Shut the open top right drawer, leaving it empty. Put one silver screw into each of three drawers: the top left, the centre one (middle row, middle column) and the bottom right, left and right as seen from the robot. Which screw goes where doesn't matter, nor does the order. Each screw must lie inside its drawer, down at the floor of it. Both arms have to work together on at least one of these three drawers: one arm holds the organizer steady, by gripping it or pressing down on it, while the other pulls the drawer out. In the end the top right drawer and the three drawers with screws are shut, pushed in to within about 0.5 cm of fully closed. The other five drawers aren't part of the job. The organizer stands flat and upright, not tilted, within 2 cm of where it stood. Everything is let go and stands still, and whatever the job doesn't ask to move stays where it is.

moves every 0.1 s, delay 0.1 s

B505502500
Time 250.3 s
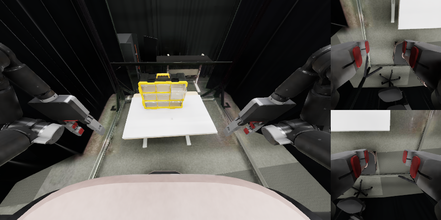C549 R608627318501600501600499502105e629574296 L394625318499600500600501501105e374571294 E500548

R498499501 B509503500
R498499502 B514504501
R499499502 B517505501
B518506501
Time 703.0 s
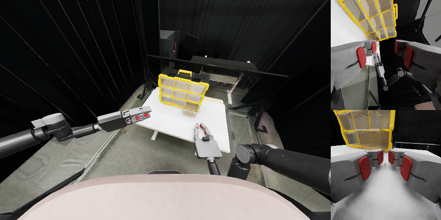C549 R568667357499509600600501501023e586607282 L473618349589509545520405477061e342586264 E500548

R500502502
R500502502
R499502501
R499502501501500500500
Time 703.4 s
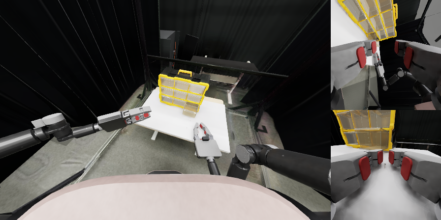C549 R568668357499509600600501501023e586607282 L473618349589509545520405477061e342586264 E500548

R500503502
R500503502
hold
hold
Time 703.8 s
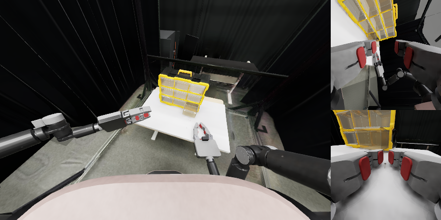C549 R568668358499508600600501501023e586608281 L473618349589509545520405477061e342586264 E500548

hold
hold
hold
hold
hold
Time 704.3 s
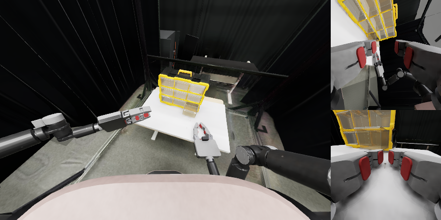C549 R568668358499508600600501501023e586608281 L473618349589509545520405477061e342586264 E500548

hold
hold
hold
hold
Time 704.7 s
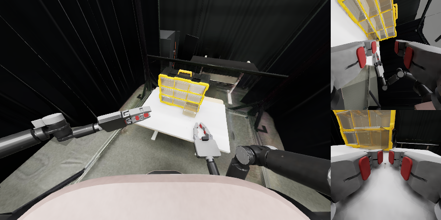C549 R568668358499508600600501501023e586608281 L473618349589509545520405477061e342586264 E500548

hold
hold
hold
hold
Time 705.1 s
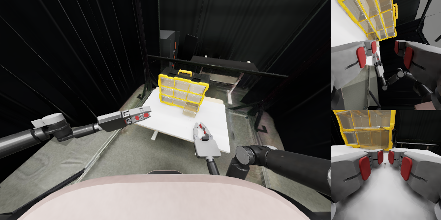C549 R568668358499508600600501501023e586608281 L473618349589509545520405477061e342586264 E500548

hold
hold
hold
hold
hold
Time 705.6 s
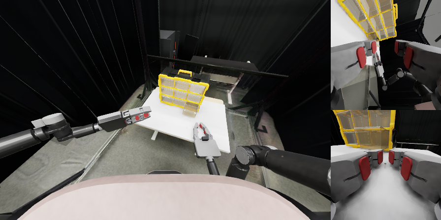C549 R568668358499508600600501501023e586608281 L473618349589509545520405477061e342586264 E500548

hold
hold
hold
hold
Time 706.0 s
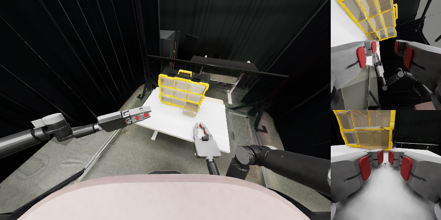C549 R568668358499508600600501501023e586608281 L473618349589509545520405477061e342586264 E500548

hold
hold
hold
hold
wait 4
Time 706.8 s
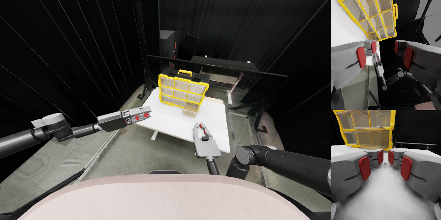C549 R568668358499508600600501501023e586608281 L473618349589509545520405477061e342586264 E500548

hold
hold
hold
hold
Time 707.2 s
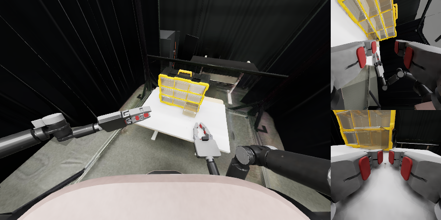C549 R568668358499508600600501501023e586608281 L473618349589509545520405477061e342586264 E500548

hold
hold
hold
hold
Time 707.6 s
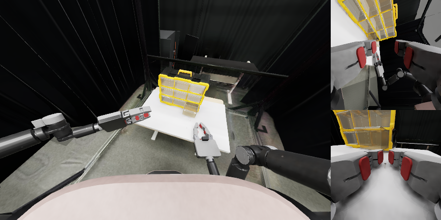C549 R568668358499508600600501501023e586608281 L473618349589509545520405477061e342586264 E500548

hold
hold
hold
hold
hold
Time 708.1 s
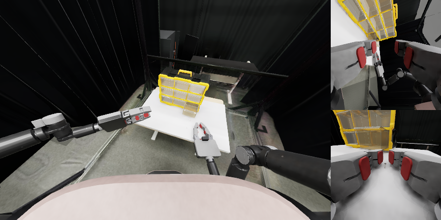C549 R568668358499508600600501501023e586608281 L473618349589509545520405477061e342586264 E500548

hold
hold
hold
hold
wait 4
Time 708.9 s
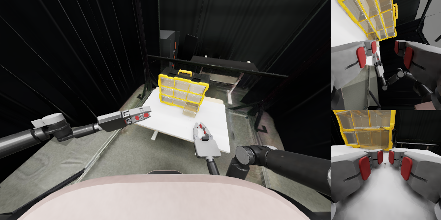C549 R568668358499508600600501501023e586608281 L473618349589509545520405477061e342586264 E500548

hold
hold
hold
hold
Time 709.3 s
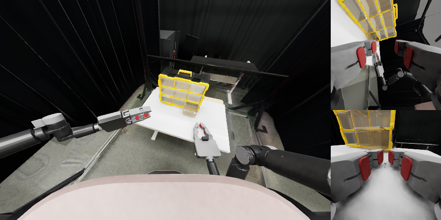C549 R568668358499508600600501501023e586608281 L473618349589509545520405477061e342586264 E500548

hold
hold
hold
hold
hold
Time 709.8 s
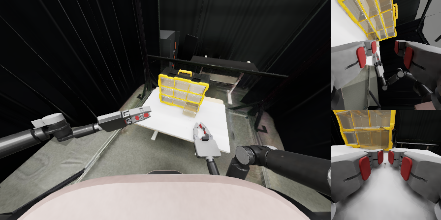C549 R568668358499508600600501501023e586608281 L473618349589509545520405477061e342586264 E500548

hold
hold
hold
hold
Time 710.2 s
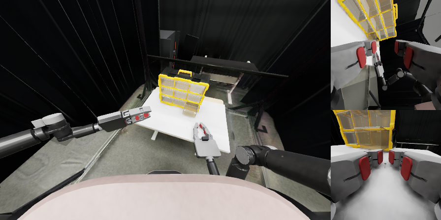C549 R568668358499508600600501501023e586608281 L473618349589509545520405477061e342586264 E500548

hold
hold
hold
hold
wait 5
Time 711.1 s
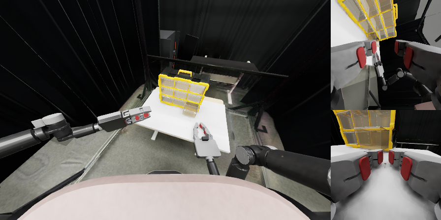C549 R568668358499508600600501501023e586608281 L473618349589509545520405477061e342586264 E500548

hold
hold
hold
hold
hold
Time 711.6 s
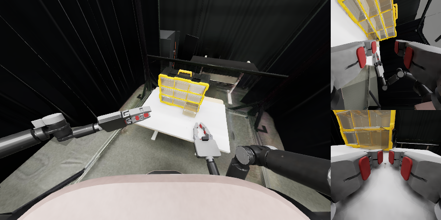C549 R568668358499508600600501501023e586608281 L473618349589509545520405477061e342586264 E500548

hold
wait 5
R500501500500500500495
R500502500500500500494
R499503500
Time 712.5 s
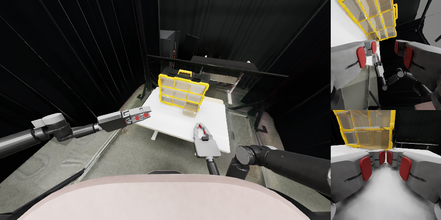C549 R568668358499508600600501501017e586608281 L473618349589509545520405477061e342586264 E500548

R500503499
R500503499
R500504500
R500503500
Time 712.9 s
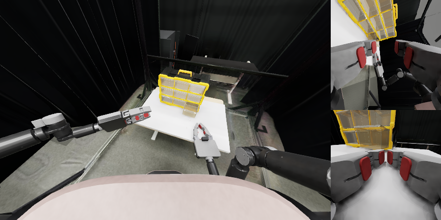C549 R568669358499508600600501501017e586609281 L473618349589509545520405477061e342586264 E500548

hold
R500502500
R500503500
R500503500
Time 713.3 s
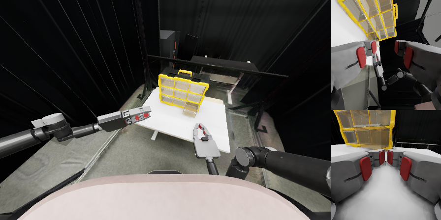C549 R568670358499507600600501501017e585609280 L473618349589509545520405477061e342586264 E500548

R500502500
hold
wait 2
R500499499
R500497497
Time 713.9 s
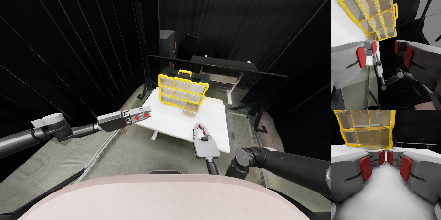C549 R568670358499507600600501501017e585610280 L473618349589509545520405477061e342586264 E500548

R500500498
R499503500
R499502500
R500502500
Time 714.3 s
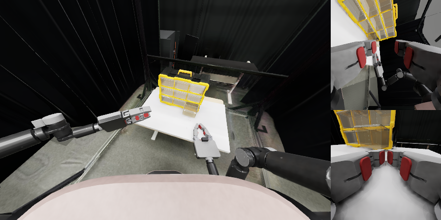C549 R568670357499507600600501501017e585609280 L473618349589509545520405477061e342586264 E500548

R500503500
R500502500
hold
hold
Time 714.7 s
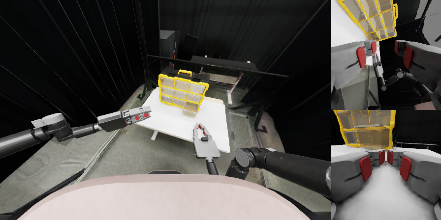C549 R568670358499507600600501501017e585610280 L473618349589509545520405477061e342586264 E500548

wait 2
R500500499
R500499499
R500498499
R500498499
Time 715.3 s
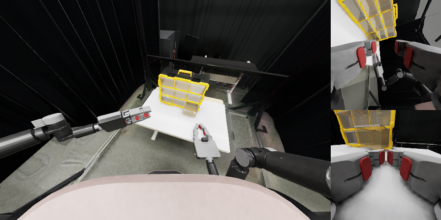C549 R568670357499507600600501501017e585610280 L473618349589509545520405477061e342586264 E500548

hold
R500502500
R500503500
R500502500
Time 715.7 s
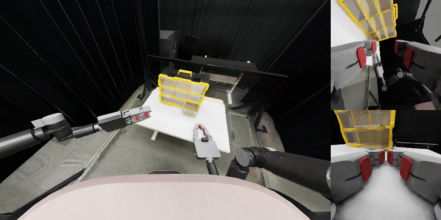C549 R568670357499508600600501501017e585609280 L473618349589509545520405477061e342586264 E500548

R499503500
R499503500
hold
hold
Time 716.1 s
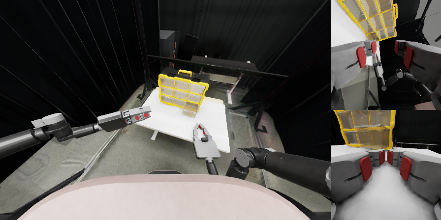C549 R568670357499507600600501501017e585610279 L473618349589509545520405477061e342586264 E500548

hold
hold
R500501500500500500493
R500501500500500500493
hold
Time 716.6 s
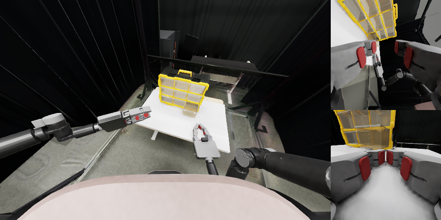C549 R568670357499507600600501501010e585610279 L473618349589509545520405477061e342586264 E500548

hold
hold
hold
hold
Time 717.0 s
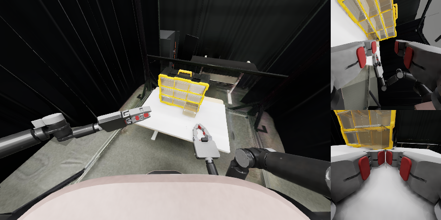C549 R567670357499507600600502501010e585610279 L473618349589509545520405477061e342586264 E500548

hold
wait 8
R500501500500500500511
R500500500500500500511
R500500500500500500505
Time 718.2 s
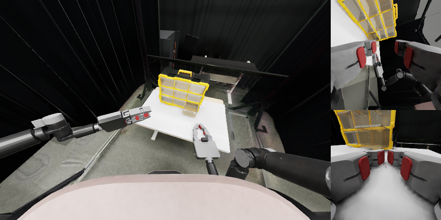C549 R567670357499507600600501501017e585610279 L473618349589509545520405477061e342586264 E500548

hold
R500498500
R500496500
R500498499
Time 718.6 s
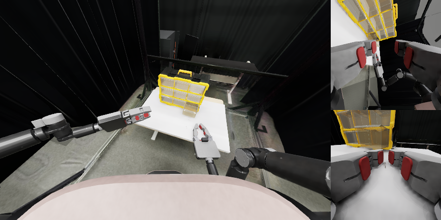C549 R568670357499507600600501501021e585610279 L473618349589509545520405477061e342586264 E500548

R499500498
R499500498
hold
R500500499
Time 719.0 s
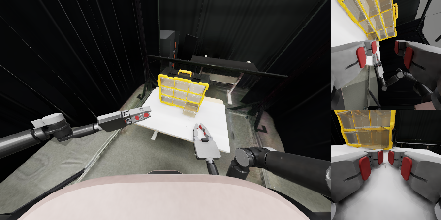C549 R568669356499507600600501501021e585610280 L473618349589509545520405477061e342586264 E500548

R500500498
R500500497
R500500498
hold
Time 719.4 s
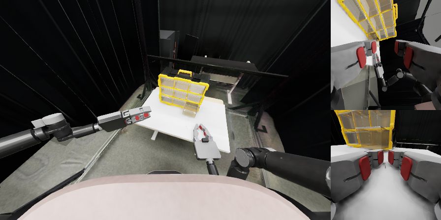C549 R568669355499507600600501501021e585610280 L473618349589509545520405477061e342586264 E500548

hold
hold
hold
hold
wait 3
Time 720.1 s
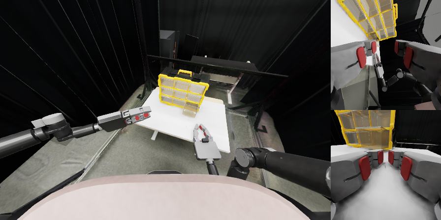C549 R568669355499507600600501501021e585610280 L473618349589509545520405477061e342586264 E500548

hold
hold
hold
hold
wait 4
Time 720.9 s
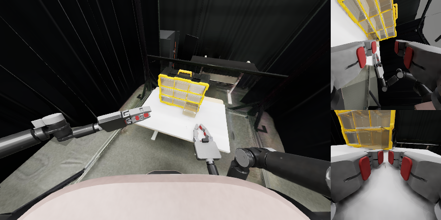C549 R568669355499507600600501501021e585610280 L473618349589509545520405477061e342586264 E500548

hold
hold
hold
hold
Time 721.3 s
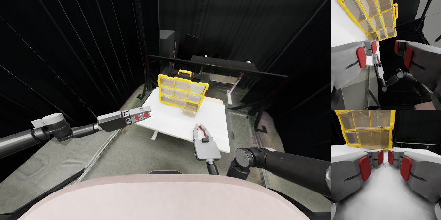C549 R568669355499507600600501501021e585610280 L473618349589509545520405477061e342586264 E500548

hold
hold
hold
hold
hold
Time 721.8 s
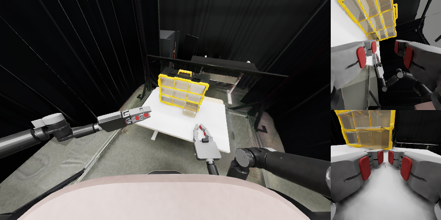C549 R568669355499507600600501501021e585610280 L473618349589509545520405477061e342586264 E500548

hold
hold
hold
hold
hold
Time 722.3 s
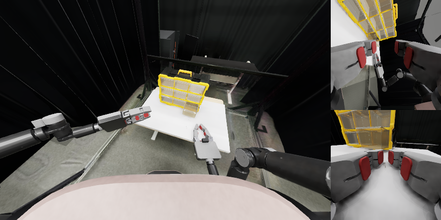C549 R568669355499507600600501501021e585610280 L473618349589509545520405477061e342586264 E500548

hold
hold
hold
hold
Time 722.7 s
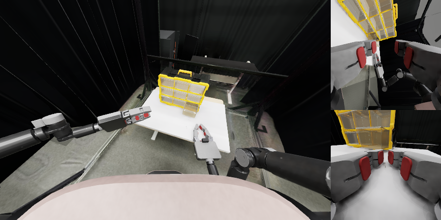C549 R568669355499507600600501501021e585610280 L473618349589509545520405477061e342586264 E500548

hold
hold
hold
hold
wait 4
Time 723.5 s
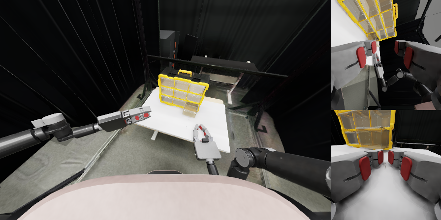C549 R568669355499507600600501501021e585610280 L473618349589509545520405477061e342586264 E500548

hold
hold
hold
hold
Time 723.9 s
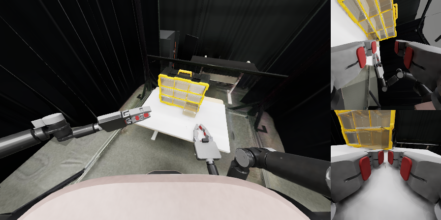C549 R568669355499507600600501501021e585610280 L473618349589509545520405477061e342586264 E500548

hold
hold
hold
R499501499500498500500
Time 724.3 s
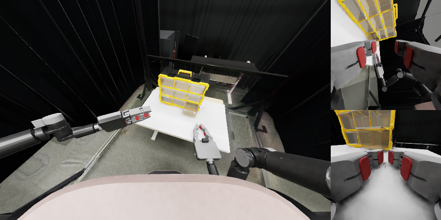C549 R568669355499507600600501501021e585610280 L473618349589509545520405477061e342586264 E500548

R499501498500496500500
R500500498500496499500
hold
R499501499500498500500
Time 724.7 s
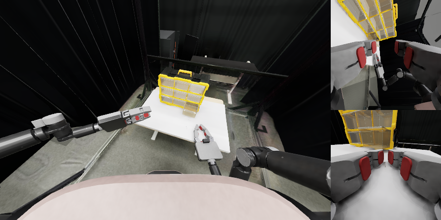C549 R568669354495508600600500505021e587610280 L473618349589509545520405477061e342586264 E500548

R499501498500497500500
R499500498500497500500
hold
hold
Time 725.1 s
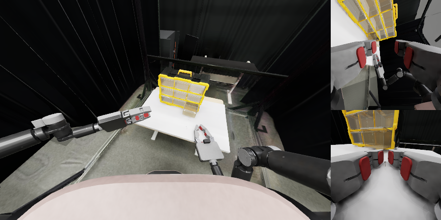C549 R567669354491508599600500509021e588609280 L473618349589509545520405477061e342586264 E500548

hold
hold
hold
hold
